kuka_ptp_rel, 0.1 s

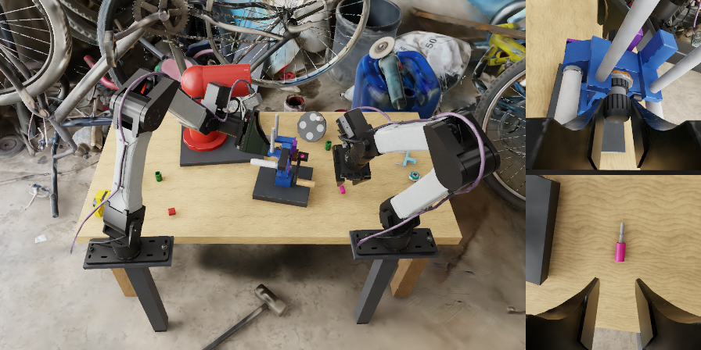R joints 25 69 25 -20 8 20, 206 -244 470, 46 7 -89, 7 -100 -4, 40. L joints -32 118 61 22 74 9, 265 -26 545, -31 -94 -15, -88 23 41, 28. Camera -578 26 1402, 66 -3 -75, -4 -100 0

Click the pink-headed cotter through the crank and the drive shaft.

R: PTP_REL {A1 -0.06, A2 0.00, A3 0.10, A4 -0.09, A5 0.08, A6 -0.06}
R: GRIP(39.2)
L: PTP_REL {A1 -0.04, A2 -0.01, A3 -0.04, A4 0.10, A5 -0.03, A6 -0.08}
L: GRIP(0.0)
